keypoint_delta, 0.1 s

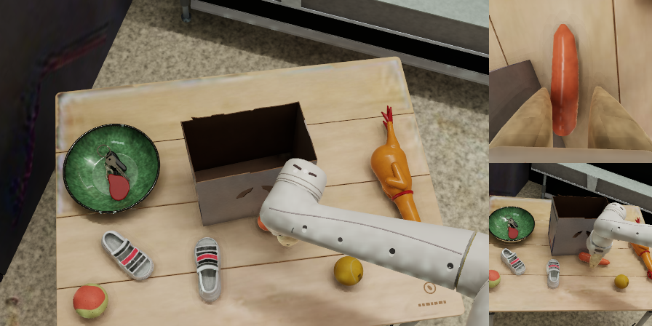R 83 1223 374, 1 99 12, -8 12 -99, 57. Camera 1253, 0 92 39, 100 0 0

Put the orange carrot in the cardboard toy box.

R501504501500499505499500496
